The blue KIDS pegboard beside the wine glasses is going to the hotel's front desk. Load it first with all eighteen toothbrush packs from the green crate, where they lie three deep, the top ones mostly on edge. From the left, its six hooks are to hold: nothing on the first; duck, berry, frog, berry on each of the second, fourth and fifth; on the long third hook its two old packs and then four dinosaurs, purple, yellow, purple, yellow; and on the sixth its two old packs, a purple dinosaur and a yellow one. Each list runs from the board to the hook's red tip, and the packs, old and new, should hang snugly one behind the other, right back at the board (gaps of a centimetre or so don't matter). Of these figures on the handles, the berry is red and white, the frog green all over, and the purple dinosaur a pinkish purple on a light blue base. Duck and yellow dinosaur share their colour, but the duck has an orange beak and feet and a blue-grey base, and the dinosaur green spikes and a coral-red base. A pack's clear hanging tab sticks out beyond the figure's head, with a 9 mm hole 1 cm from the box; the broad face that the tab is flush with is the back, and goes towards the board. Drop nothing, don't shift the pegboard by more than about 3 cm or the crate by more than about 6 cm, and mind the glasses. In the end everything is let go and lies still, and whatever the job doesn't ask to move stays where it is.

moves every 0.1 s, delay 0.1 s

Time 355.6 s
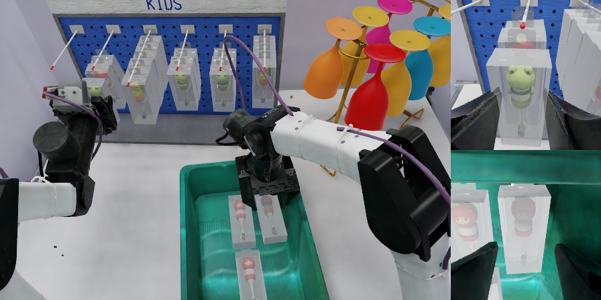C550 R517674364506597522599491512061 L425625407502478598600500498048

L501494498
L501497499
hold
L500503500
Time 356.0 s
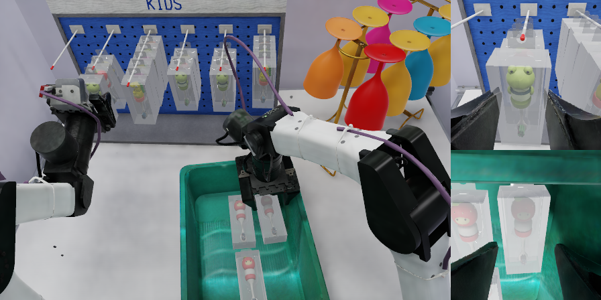C550 R517674364506597522599491512061 L425623406502476597600500498048

L501504501
L501504501
L500504501
L500504501
L500504501
L500503501
L500503501
R499502501 L501504503
R499504502 L501505506
R499510502 L501504506
R500515502 L500506505
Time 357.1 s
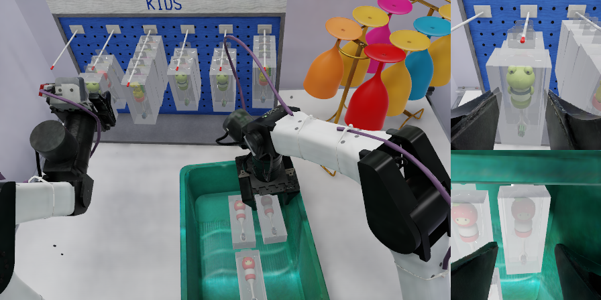C550 R517674365506597523599492512061 L425622407502475597600500498048

R501519501 L500510504
R502521499 L500512503
R502520499 L500512503
R502520499 L500512503
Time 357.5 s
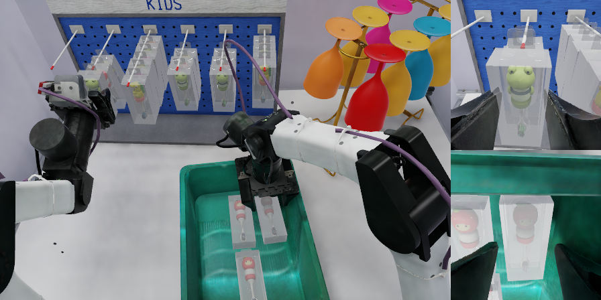C550 R516676365505597524599492512061 L425621407502475597600500498048

R502520498 L500510502
R503520498 L500507501
R503518498 L500502500
R503515498
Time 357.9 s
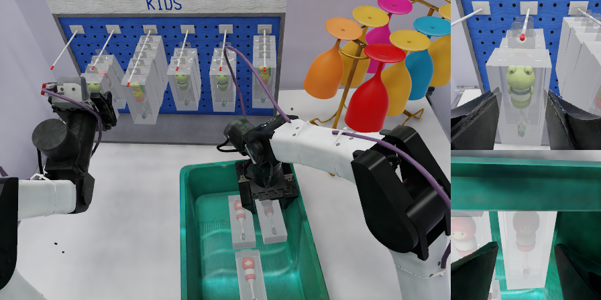C550 R517679365505597524599492512061 L425624408502477597600500498048

R502512498
R503510498
R503510498
R503510498
